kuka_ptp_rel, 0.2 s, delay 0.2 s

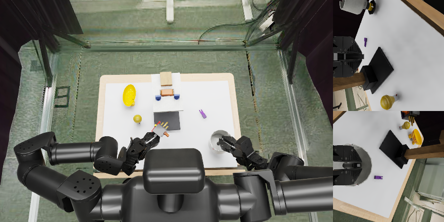R joints -1 -110 71 -141 -55 -18 -20, 262 -263 178, 57 41 -71, 58 -81 0, 13. L joints -56 63 -93 -147 -94 -27 -57, 288 54 178, 53 -46 -71, 65 76 0, 12. Camera 3 16 1334, 34 -1 -94, -2 -100 1

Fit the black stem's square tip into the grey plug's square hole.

R: PTP_REL {A1 -1.26, A2 3.74, A3 -4.72, A4 -1.54, A5 -1.58, A6 7.35, A7 0.78}
R: GRIP(0.0)
L: GRIP(0.0)
